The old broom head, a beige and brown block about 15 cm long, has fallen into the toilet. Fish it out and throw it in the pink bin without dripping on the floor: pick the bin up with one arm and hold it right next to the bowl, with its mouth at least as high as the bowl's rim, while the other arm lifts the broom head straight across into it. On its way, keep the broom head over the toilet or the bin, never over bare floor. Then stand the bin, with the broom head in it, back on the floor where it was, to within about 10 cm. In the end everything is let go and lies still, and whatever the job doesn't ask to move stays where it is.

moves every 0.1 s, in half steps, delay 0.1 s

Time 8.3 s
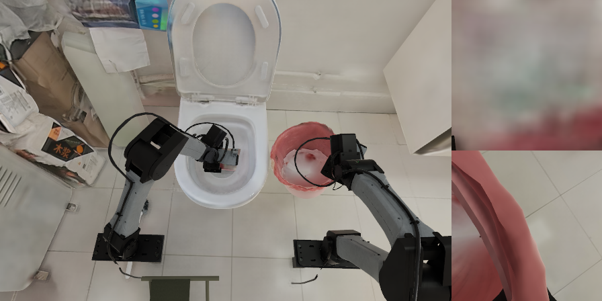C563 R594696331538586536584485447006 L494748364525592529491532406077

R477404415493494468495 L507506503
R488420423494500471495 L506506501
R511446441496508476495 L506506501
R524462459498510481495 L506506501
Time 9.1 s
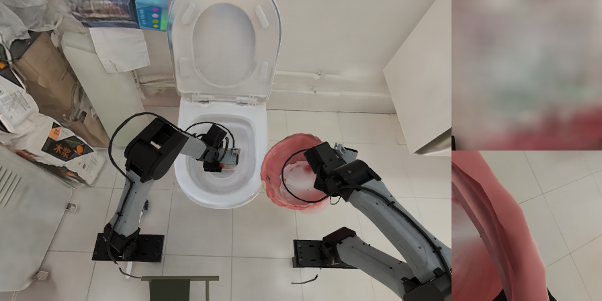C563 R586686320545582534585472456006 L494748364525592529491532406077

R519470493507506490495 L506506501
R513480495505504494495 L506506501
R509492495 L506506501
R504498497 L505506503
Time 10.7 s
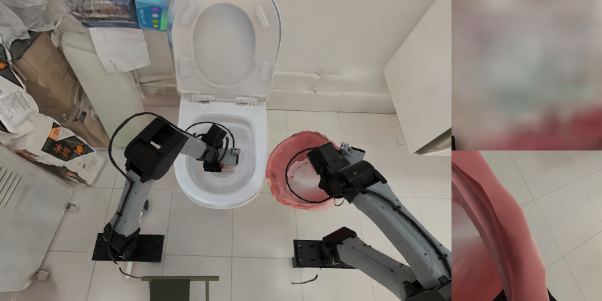C563 R589682319550579536583470453006 L494748364525592529491532406076

L504370500496500494490
L507334503497498492490
L506318505498496490490
L503322495491496491490
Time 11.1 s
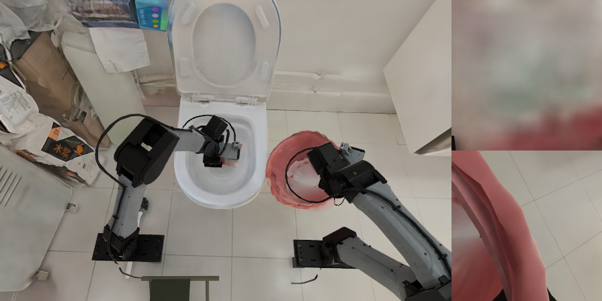C563 R589682319549579536583470452006 L495734364527593526491529405077

L497336479486496493490
L493360468480494495490
L491378460479494497490
L489414463483496498490
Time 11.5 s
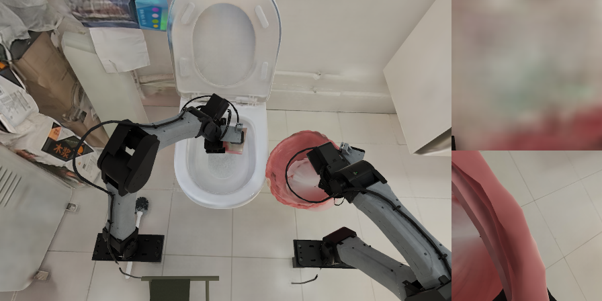C563 R589682319549579536583470452006 L499710365532592522494525403077

L486442469489496499490
L485460475494496499490
L486462482
L490460489
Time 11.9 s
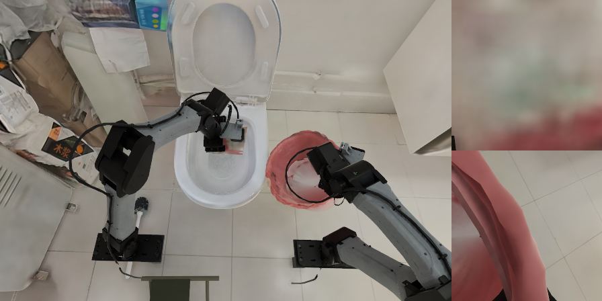C563 R589682319549579536583470452006 L498708363530594517494520402077

L493458492
L494462495
L495474496
L497492496
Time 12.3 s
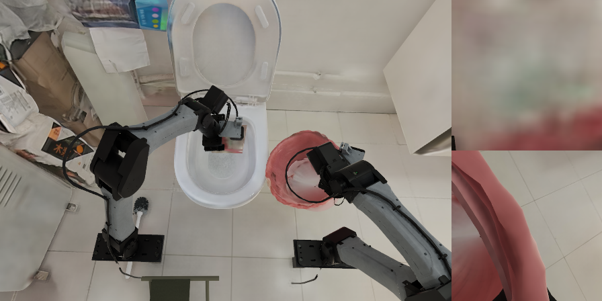C563 R589682319549579536583470452006 L497703362532593518495521402077

L497506496
L497510496
L496510498
L498508499
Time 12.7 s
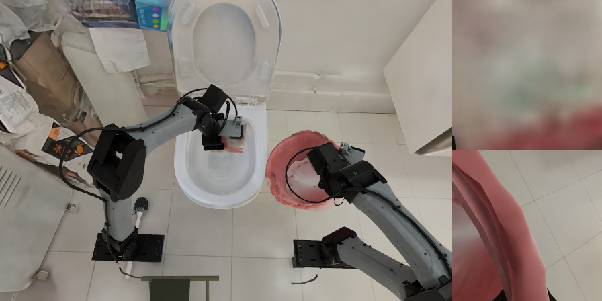C563 R589682319549579536583470453006 L497702362532593518496521402077

L500506500
L500504500
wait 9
L507472495495500497490
L513440486489500495490
L526400473482498491490
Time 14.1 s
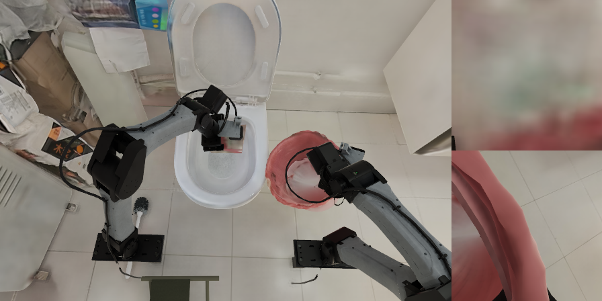C563 R589682319549579536583470453006 L497701361532593517496519402077

L541374462476496486490
L551372440469494485490
L561386416461496488490
L574412398454496489490
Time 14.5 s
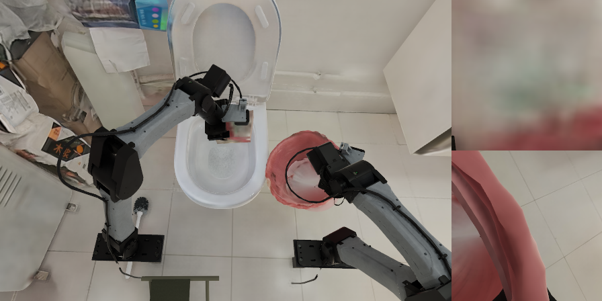C563 R589682319549579536583470453006 L504681360540591514500515401077

L582432391451496492490
L589452390450492494490
L596460393452490494490
L606476400454488493490
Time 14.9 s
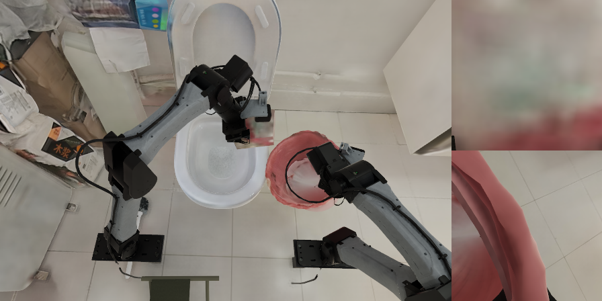C563 R589682319549579536583470453006 L519667347547588499501499400077

L614490406457486493490
L615520418461484494490
L617542428462482495490
L611566445468482498490
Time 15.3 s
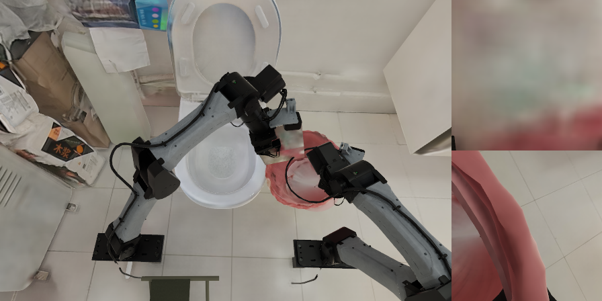C563 R589682319549579536583470453006 L537666334551585487505482402077

L610578460473482496490
L601582475483484494490
L592582484488486492490
L581584488493492492490
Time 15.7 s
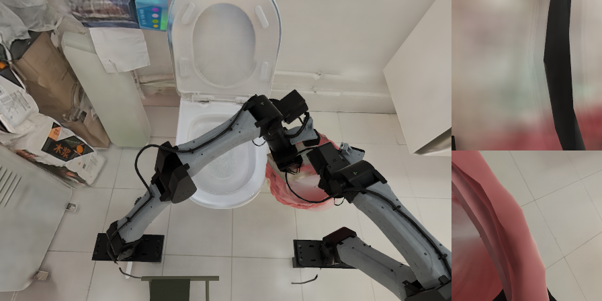C563 R589682319549579536583470453006 L554681326551583480514469406077

L575588492496494494490
L568588493500498496490
L562588492
L557584492506500496490
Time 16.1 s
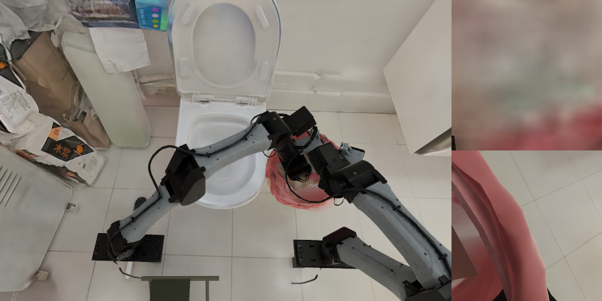C563 R589682319549579536583470453006 L562693325553583479516467407077

L556582494510500498490
L555580497512502499490
L554582499514502498490
L548568501512502497490
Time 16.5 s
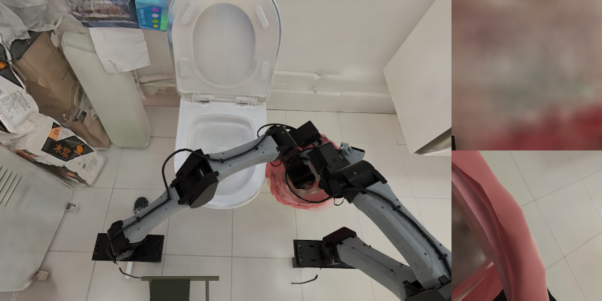C563 R589682319549579536583470453006 L568707324552583480515468406077

L541552502513502495490
L536522504512500494490
L527504504510500494490
L521492503510500494490
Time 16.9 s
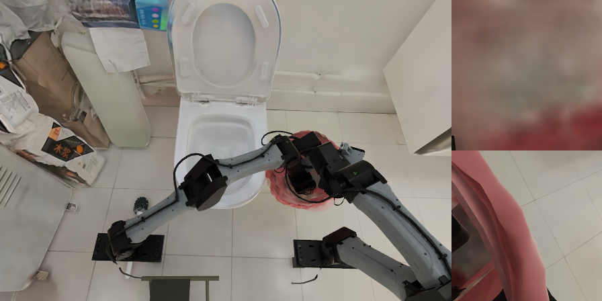C563 R589682319549579536583470453006 L572717324551584482515471405077

L517492502507500495490
L513494500506500496490
L512494499506500496490
L512494499505500498490
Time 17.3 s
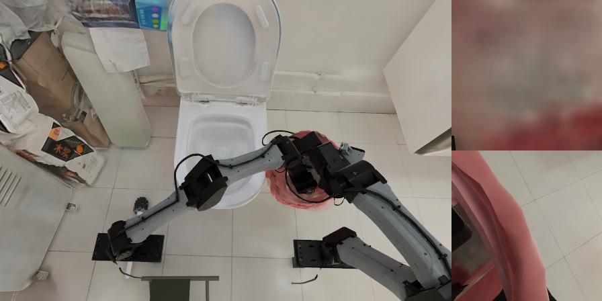C563 R589682319549579536583470453006 L573717324552584484514473405077

L510494498
L504496500
L497506501
L495510502
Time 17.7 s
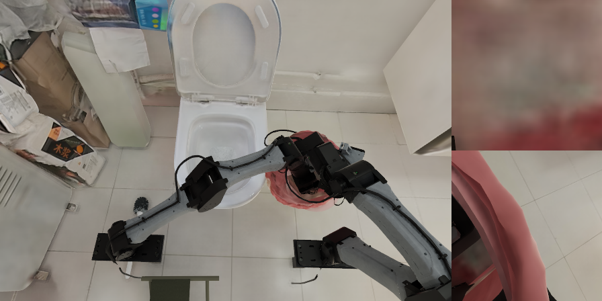C563 R589682319549579536583470453006 L575715324554583485513475404077

L495510502
L496510500
L496508500
L496504500
hold
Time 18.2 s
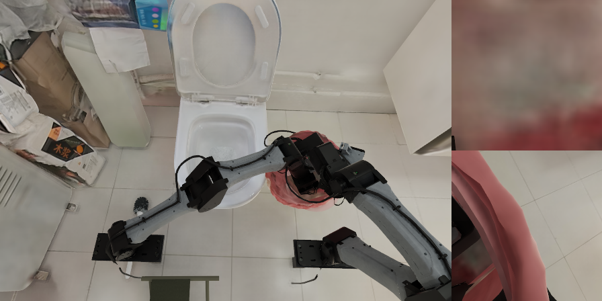C563 R589682319549579536583470453006 L574716324552584485514474404077

hold
hold
L499500502500500500523
L500500500500500500523
L500500500500500500519
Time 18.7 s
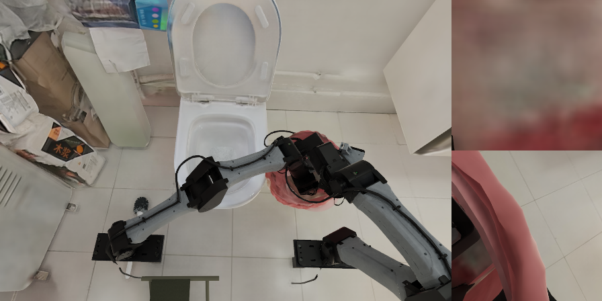C563 R589682319549579536583470453006 L574716324552584485514474404088

hold
R504498502
R503496504
R503496504 L484466501496500498500
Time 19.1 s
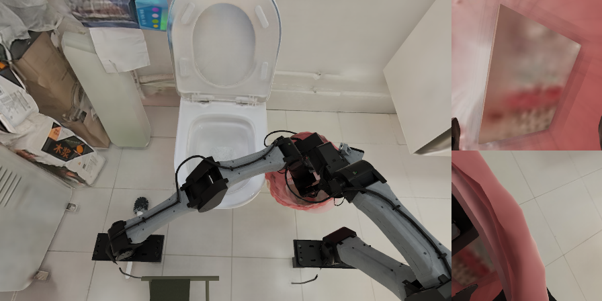C563 R589683318549580535583470453006 L574716324552584485514474404097

R501496503 L468434502492498498500
R501496503 L451394501490498497500
R501496503 L442346505490496493500
R503498504 L434324508491498491500
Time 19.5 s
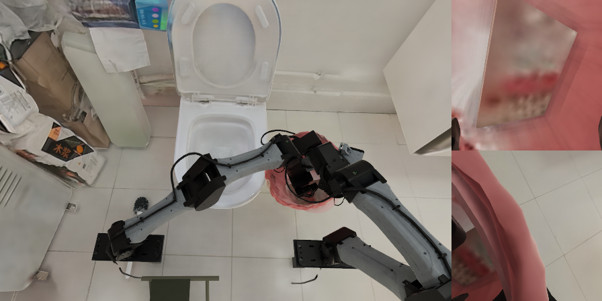C563 R589682318549580535583470453006 L570712324551584483515472405097

L428330503490500493500
L416356499492504498500
L407374499495508502500
L395382507496508503500
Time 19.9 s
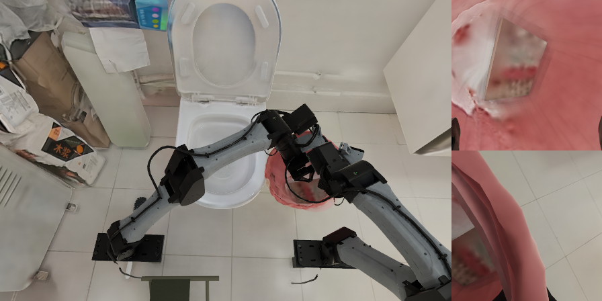C563 R588682319548580536583471453006 L559686328555582482517469407097

L384382515497508501500
L378384519498506499500
L376386518498508499500
L391400510498508499500
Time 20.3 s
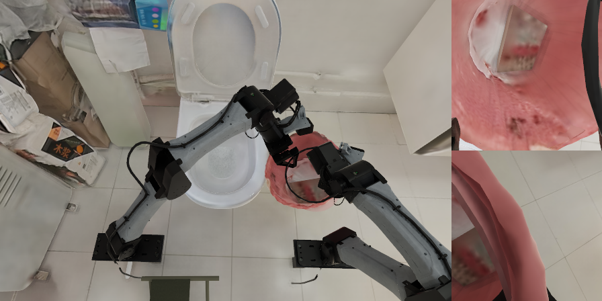C563 R589682319549579536583470453006 L545672333555582483517469407097

L404414500496510500500
L434444486495510502500
L459468476495510502500
L477498473491508505500
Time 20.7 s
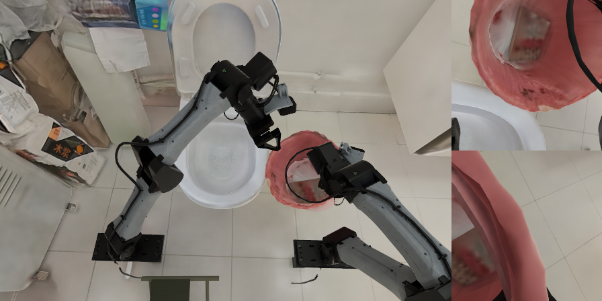C563 R589682319549579536583470453006 L533659338556581485516471406097

L485504475491508505500
L488494479493506501500
L490490480496506500500
L494490486
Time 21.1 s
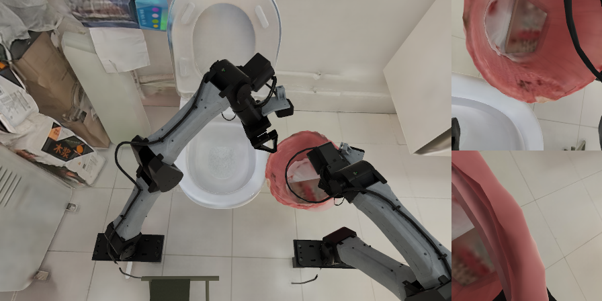C563 R589682319549579536583470453006 L531660337554582481515468407097

L496490489
L497490492
L500490496
L499490497
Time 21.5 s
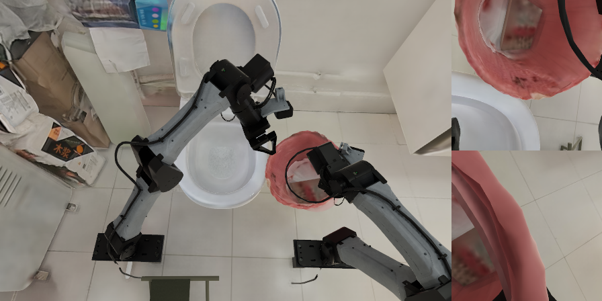C563 R589682319549579536583470453006 L531660336553582479514467407097

L501494498
hold
hold
hold
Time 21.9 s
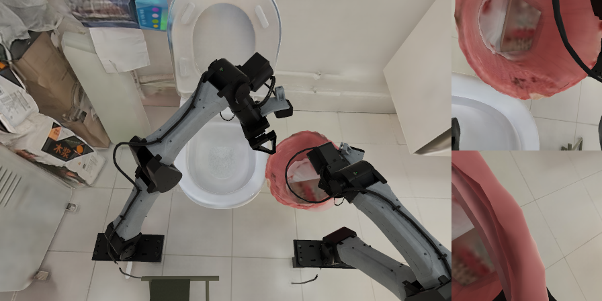C563 R589682319549579536583470453006 L530659335554582480514467406097

hold
R520522519501508507495
R541546540502514514495
R554576564502518523495
R544592583505512531495
R526606603509504537495
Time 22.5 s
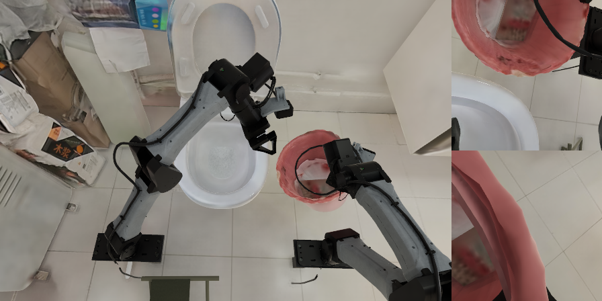C563 R601692322551582524574472439006 L531659335554582480514467406097

R512608617516500541495
R501610623523500540495
R494610624526500539495
R488612621526500537495
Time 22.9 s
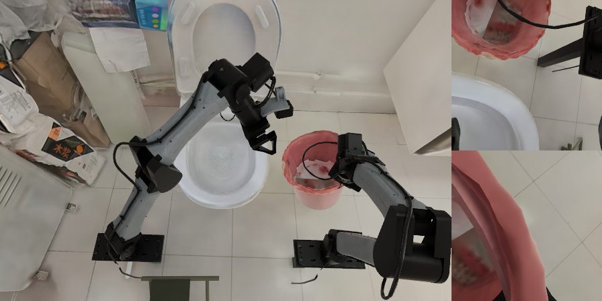C563 R607710331542589519573479434006 L531659335554582480514467406097

R485614619526502537495
R484616617526502537495
R483612618526504537495
R484606625529506536495
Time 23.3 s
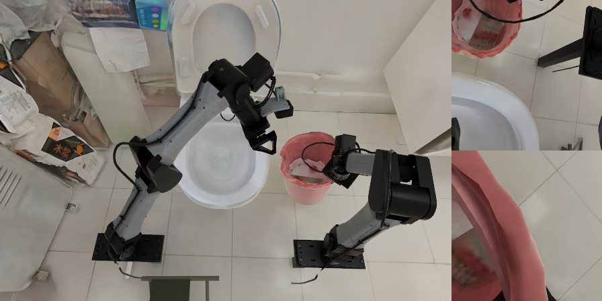C563 R608732341532593516571488431006 L531659335554581480514468406097

R485602628532508535495
R482592607530504530495
R478584578525502526495
R474562550520498523495
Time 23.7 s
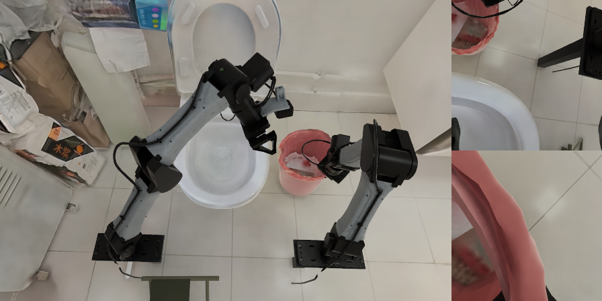C563 R610750353526594521568498426006 L531659335554581480514468406097

R474548536515496520495
R473536533515496519495
R473532533514496518495
R472528526510496516495
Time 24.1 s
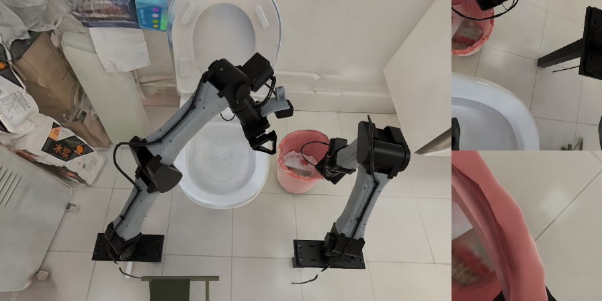C563 R610757355523594524567502426006 L531659335554581480514468406097

R475522519508496515495
R476520513506496514495
R477518511505496513495
R477518511505496513495
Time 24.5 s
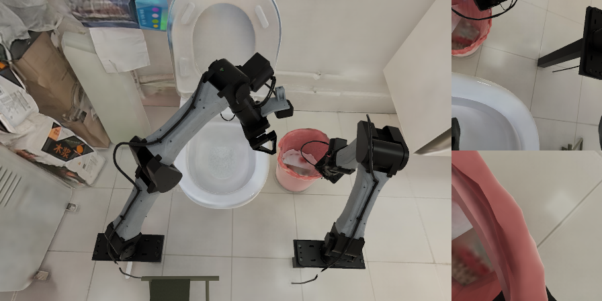C563 R610757357522594526567504426006 L531659335554581480514468406097

R477518511505496513495
R479516507503496512495
R480512504502496510495
R484510501501498507495
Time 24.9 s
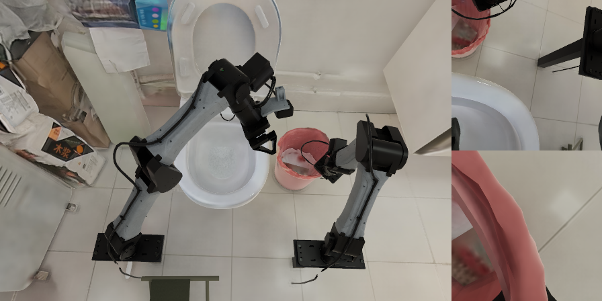C563 R609758358520594528567507426006 L531659335554581480514468406097

R487508500499498506495
R487508500499498506495
R487508500499498506495
R487508498499498506495
R487508498499498506495
R486508498499498506495
R487508498499498506495
R487508498499498506495
R487508498499498506495
R487508498499498506495
R487508498499498506540
R486508498499498506540
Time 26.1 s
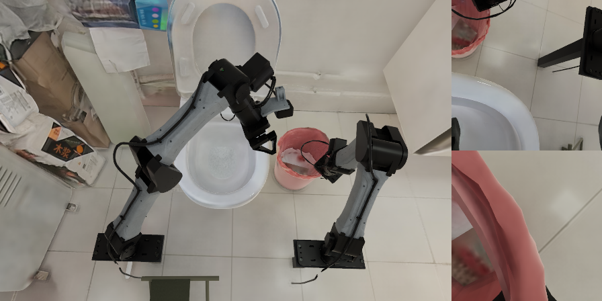C563 R609759359519594529567509426019 L531659335554581480514468406097

R486508491497498505532
R489506481492498503508
R494506480491498500500
R497506479491498500500
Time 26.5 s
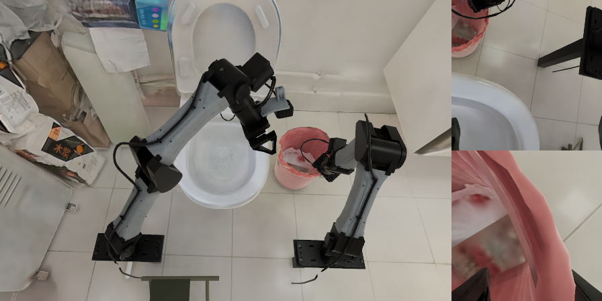C563 R607759361517593532567513427051 L531659335554582480514468406097

R499506479491498500500
R498504481494498499500
R495476478
R492448476
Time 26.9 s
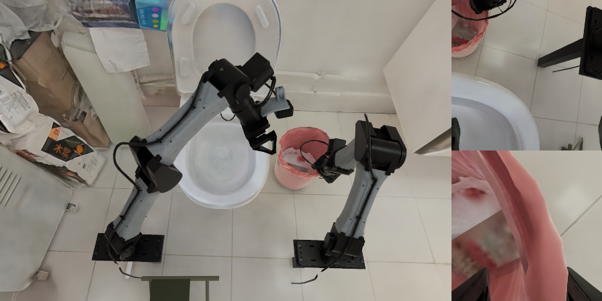C563 R607760358516594529567511427051 L531659335554582480514468406097

R487408476
R487378489506500496500
R488374488506500496500
R487384476
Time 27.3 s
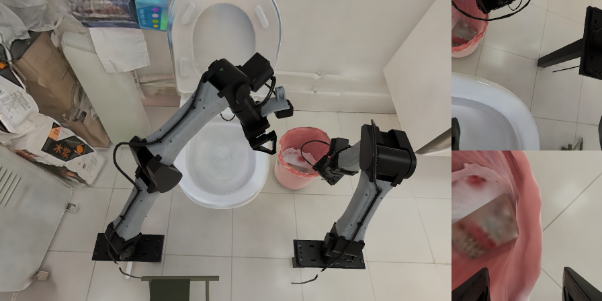C563 R604747354515595529568511428051 L531659335554582480514468406097

R489408463
R490424462494504499500
R496454471494504499500
R501478480495504497500
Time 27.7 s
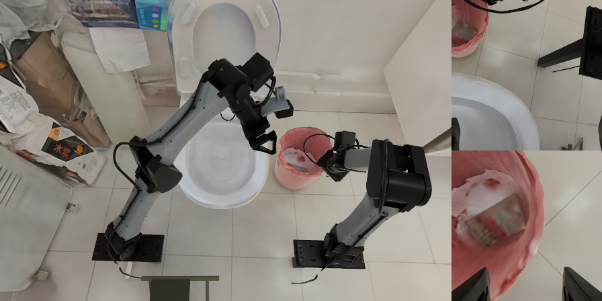C563 R601732351515594530569512428051 L531659335554582480514468406097

R502492487
R504492495
R506490501
R507488503504504497500
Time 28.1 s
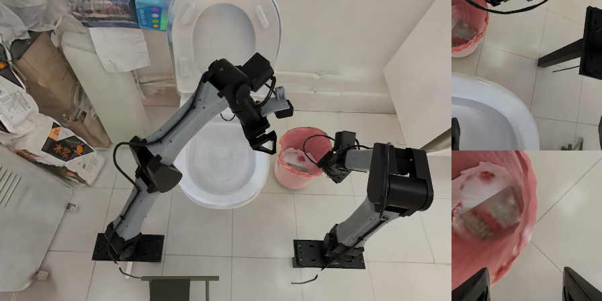C563 R601732348515595527568510428051 L531659335554582480514468406097

R506488505
R505488504
R505492504
R501496503
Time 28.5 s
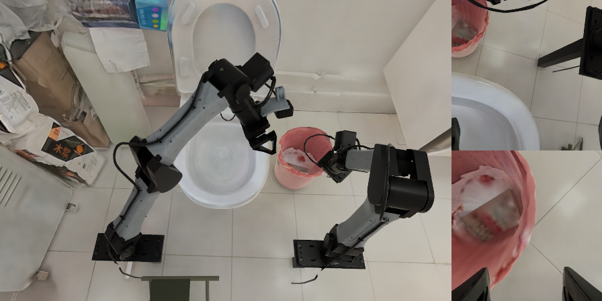C563 R602730349517595528568510427051 L531659335554582480514468406097

R500500500
hold
hold
hold
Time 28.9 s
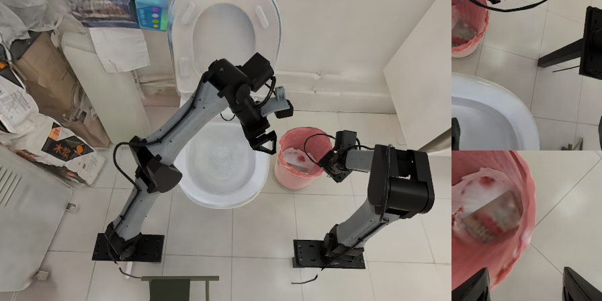C563 R602730349517595528567510427051 L531659335554582480514468406098

hold
hold
hold
hold
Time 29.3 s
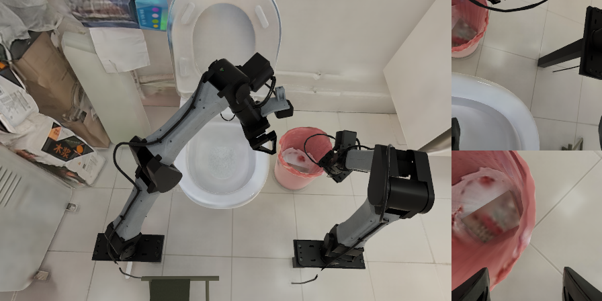C563 R602730349517595528567510427051 L531659335554582480514468406098

hold
hold
hold
hold
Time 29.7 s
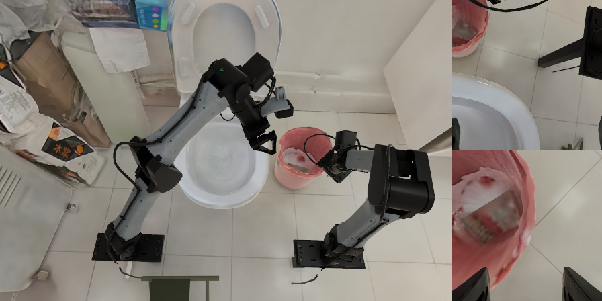C563 R602730349517595528567510427051 L531659335554582480514468406098

done
